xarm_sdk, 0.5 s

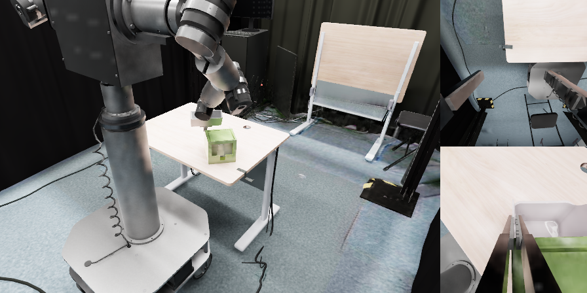R 431 -23 122, 40 43 -81, 72 -69 -1, 3. L 350 455 310, -3 1 -100, -2 -100 -1, 78. Camera -523 -865 774, 68 53 -51, 62 -79 1
right.set_servo_cartesian([431.3, -22.8, 122.3, -179.5, -35.9, 45.8])
right.set_gripper_position(28)
left.set_servo_cartesian([349.6, 455.4, 309.8, -179.3, 1.5, -1.0])
left.set_gripper_position(846)

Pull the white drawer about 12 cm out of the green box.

right.set_servo_cartesian([442.6, -12.7, 126.1, -179.6, -41.9, 45.4])
right.set_gripper_position(0)
left.set_servo_cartesian([349.6, 455.3, 309.9, -179.3, 1.4, -1.0])
